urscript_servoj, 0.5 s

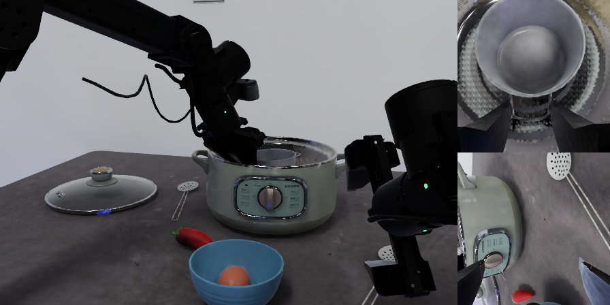R joints 32 59 21 6 7 90, 284 -155 101, 76 34 -56, -49 -27 -83, 90. L joints -27 120 105 -42 4 9, 468 38 108, 39 -32 -86, -62 -78 1, 35. Camera -201 -127 306, 93 27 -24, 28 -96 0
servoj([0.5506, 1.0281, 0.3694, 0.1083, 0.1143, 1.5716]) # right
rq_move(3) # right
servoj([-0.4779, 2.1020, 1.8409, -0.7341, 0.0620, 0.1631]) # left
rq_move(156) # left

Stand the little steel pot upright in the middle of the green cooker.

servoj([0.5510, 1.0271, 0.3698, 0.1068, 0.1153, 1.5712]) # right
rq_move(0) # right
servoj([-0.4762, 2.1081, 1.8422, -0.7308, 0.0511, 0.1642]) # left
rq_move(255) # left
